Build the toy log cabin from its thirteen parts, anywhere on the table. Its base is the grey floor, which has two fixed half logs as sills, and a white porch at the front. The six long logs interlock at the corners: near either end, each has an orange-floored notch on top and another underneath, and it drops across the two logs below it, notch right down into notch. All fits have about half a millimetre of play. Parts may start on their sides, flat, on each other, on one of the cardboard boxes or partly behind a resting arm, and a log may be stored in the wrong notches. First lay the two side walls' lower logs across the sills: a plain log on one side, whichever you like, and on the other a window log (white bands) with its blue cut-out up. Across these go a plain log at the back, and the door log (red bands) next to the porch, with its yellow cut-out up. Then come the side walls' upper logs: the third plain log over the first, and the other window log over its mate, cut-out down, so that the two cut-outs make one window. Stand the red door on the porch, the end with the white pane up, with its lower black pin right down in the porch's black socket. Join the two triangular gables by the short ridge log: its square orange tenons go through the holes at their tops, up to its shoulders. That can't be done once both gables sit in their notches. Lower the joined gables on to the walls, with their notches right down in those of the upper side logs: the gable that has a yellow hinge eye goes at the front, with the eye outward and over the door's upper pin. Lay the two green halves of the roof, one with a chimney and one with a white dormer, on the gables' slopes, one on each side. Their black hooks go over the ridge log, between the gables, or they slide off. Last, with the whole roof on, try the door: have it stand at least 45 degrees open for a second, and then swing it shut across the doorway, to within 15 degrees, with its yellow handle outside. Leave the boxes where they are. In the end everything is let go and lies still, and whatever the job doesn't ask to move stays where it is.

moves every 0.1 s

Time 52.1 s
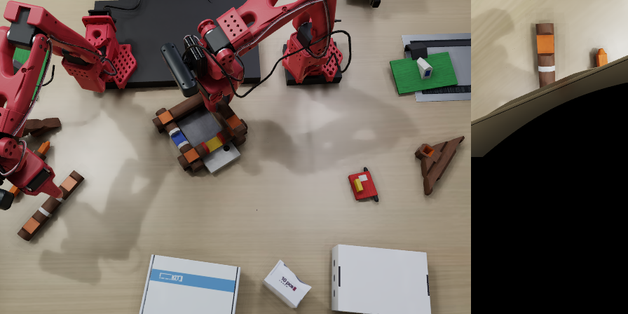C569 R424650295499600499421500561029 L490650331500600499583501556019

L500505503
L500502503
L499500502
L498500502
L499500502
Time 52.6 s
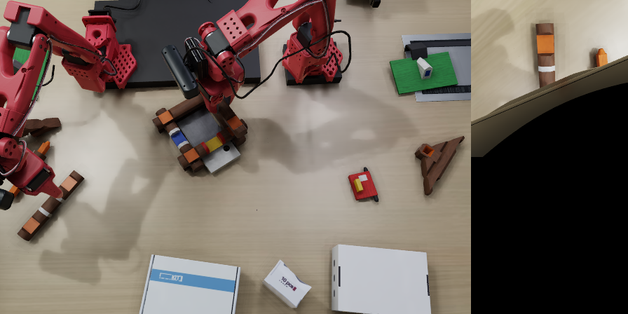C569 R424650295499600499421500561029 L490651331501600499583500555019

L499500502
hold
hold
hold
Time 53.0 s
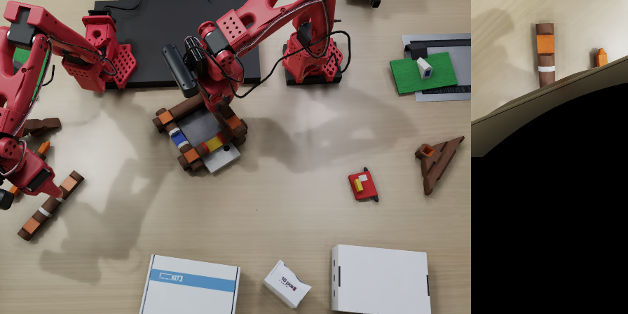C569 R424650295499600499421500561029 L490652332501600499584500555019

hold
R500507500501500500505 L500502499500500499490
R500513501502500500505 L500504498
R500515503502501499500 L501504497
R501512503 L501504497501499499490
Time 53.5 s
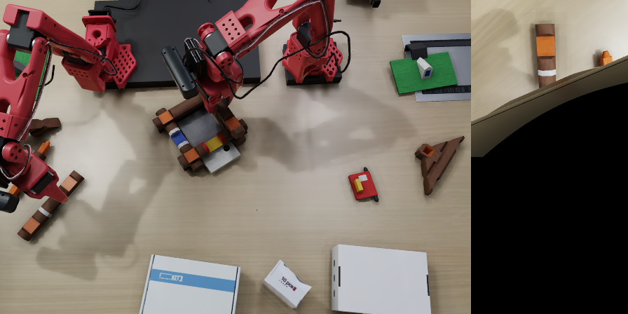C569 R424654295499600498421500561034 L490653331501600499584500554019

R500510502 L501504498
R500509501 L501504498
R500509501 L500503498
R500508501 L501504499
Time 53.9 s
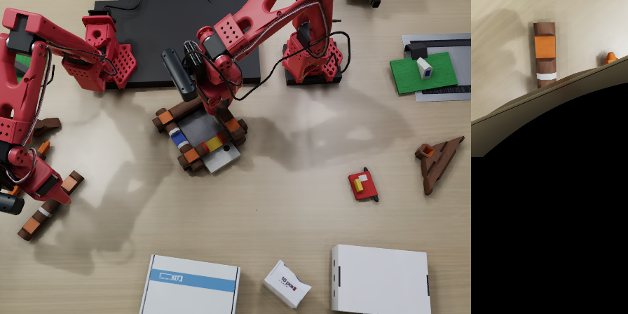C569 R424657295499600498421500561034 L490654331501600499584500554019

R500508502 L502505499
R500506501 L502504499
R500504502 L502503500
R500502501 L501502499
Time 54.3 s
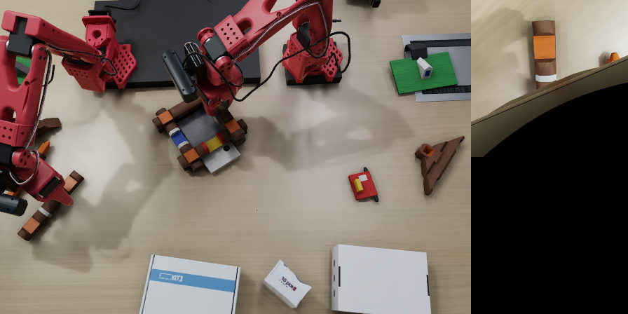C569 R424659295499600499421500561034 L490654331501600499584500554019

L502502500
L502502500
L502502499
L501502500
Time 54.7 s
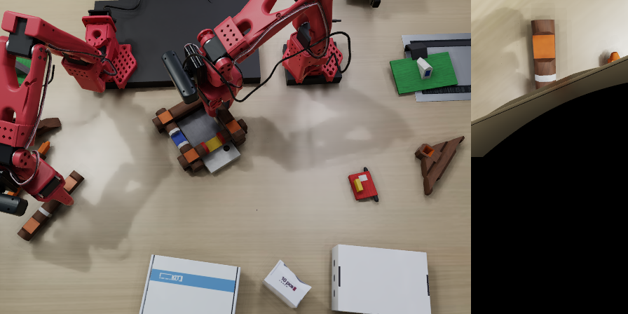C569 R424659295499600499421500561034 L490655331501600499584499554019

hold
hold
R502499498501499500476 L500500501500500500514
R505498497501499500476 L501499502500500500511
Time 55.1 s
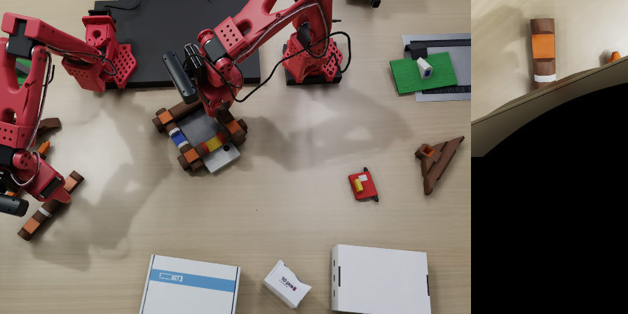C569 R424660295499600500421499561023 L490655331502600500584499554024

R506498495499498500484 L501498503500500501509
R503498497499499500491 L499497502
R502499498500499500491 L498497500
R501499499500500500491 L498497500
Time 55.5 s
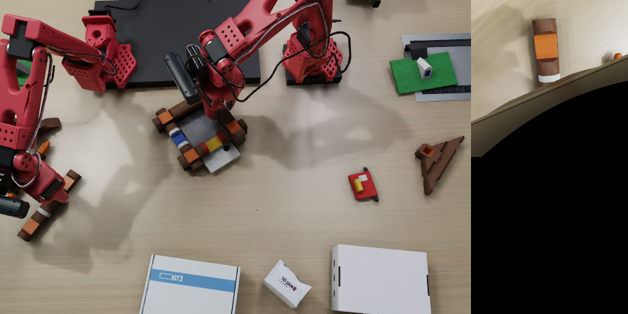C569 R425660294499600500420500561020 L491655332503600500584497554029

L498497500
R502499499 L498497499
R501499500 L497497500
R501499499 L498499500
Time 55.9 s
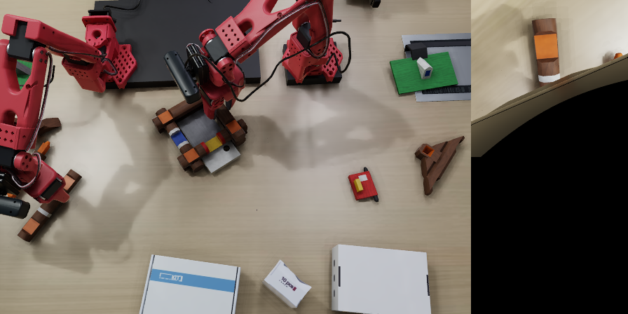C569 R425660295499600500421499561020 L491655332502600500584498554029

hold
hold
hold
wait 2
R500488499 L499488499
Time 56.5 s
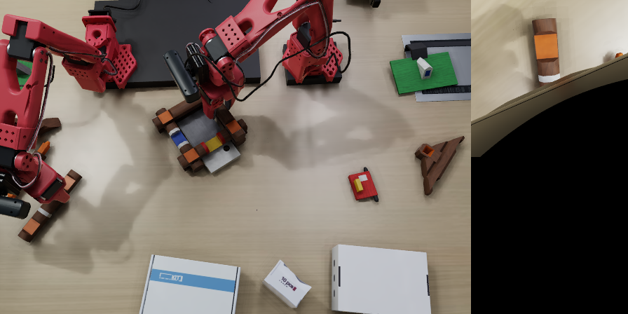C569 R425659295500600501420499561020 L491654332502600500584498554029

R501476499498500500490 L498476499500500501500
R514477500498492501490 L502473490498501504500
R527485504500484500490 L506476481495502508500
R532493506500481500490 L514489474492504509500
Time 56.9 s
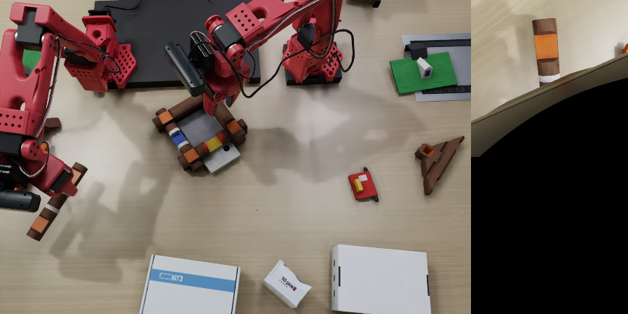C569 R432651295499600499413500550020 L492645327493600494585509552029

R531496505499482500490 L518501471489505509500
R519498503499488500490 L514506482493502504500
R518497505499488500490 L515504484492502503500
R526497509499483500490 L520503476486504505500
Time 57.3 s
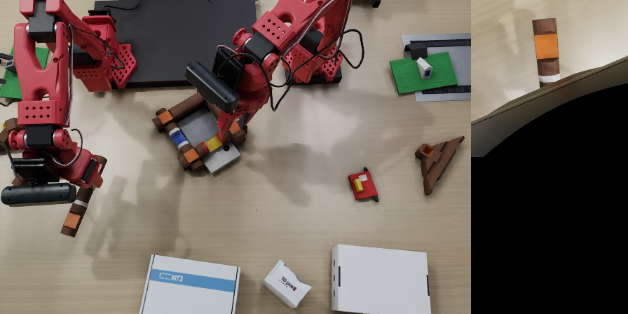C569 R442650297499600500405499532020 L498645317482596479586526545029

R531497513499480500490 L527505474484503503500
R527497515500481500490 L528505478483503501500
R526497517501481500490 L529505480483502499500
R524496520501481501490 L529505482484501496500
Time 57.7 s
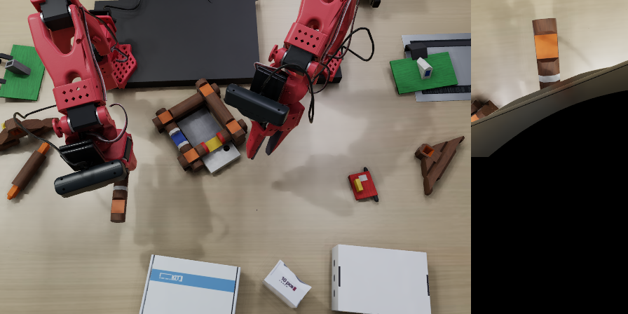C569 R455649304499600499400499504020 L508646307479587455587538533029

R522496521501481500490 L530504485484501494500
R521497521500481500490 L531504487484500492500
R519497522500480500490 L531505489485500491500
R517497522500480500490 L531505492486499489500
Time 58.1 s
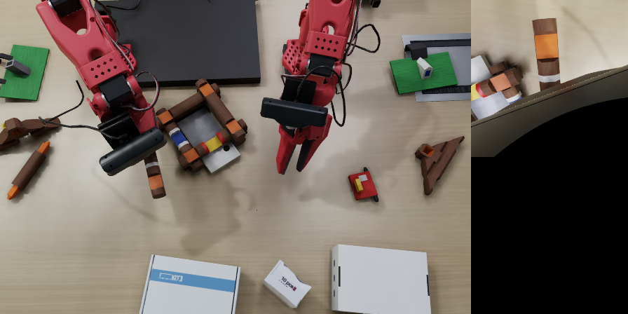C569 R464647312499600499403499477020 L521647300487575435591535523029

R515497523500481500490 L531506494488498488500
R514497524500481500490 L531507496489498487500
R513500523500481500490 L530507498490497486500
R511503520499482499490 L529509501493496486500
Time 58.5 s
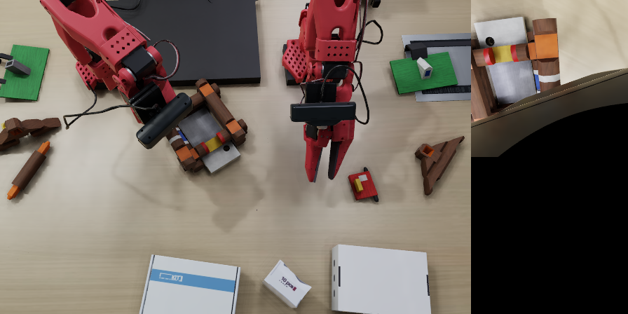C569 R469647322499600499412499452020 L533648297502561420595523520029

R506502511499490499490 L517507502497498491500
R501507504499497499490 L515506503498498492500
R500511501500499500490 L518505503497497490500
R499511501 L518506504498497491500
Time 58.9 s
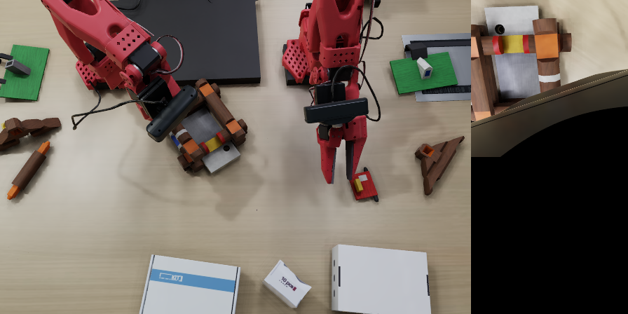C569 R470649324500600498415499447020 L540648297512553416597513522029

R500506500 L511505503499498494500
R499503501 L509505503500499495500
R499502501 L510505503501498494500
R499502501 L510505504501498495500
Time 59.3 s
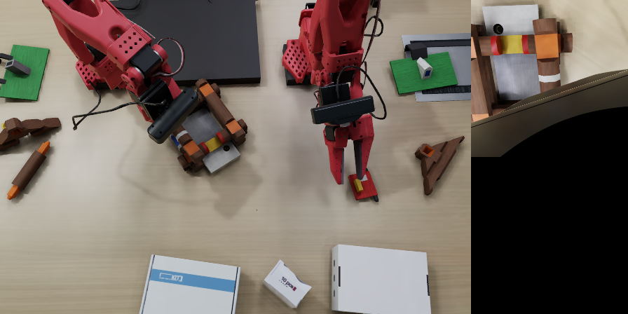C569 R470650324500600499415499447020 L544649297518549415597506524029

L509504504500498495500
L508505504501498495500
L508505504501498495500
L508505504501498495500
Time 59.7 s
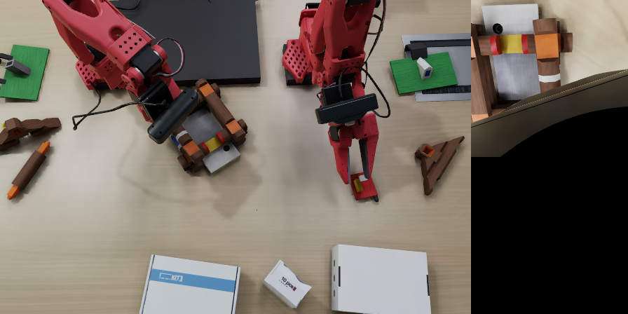C569 R470651324500600499415499447020 L546649298523545414596501526029

L504504503502499497500
L502504503
L501503502
L501503502
L501503502
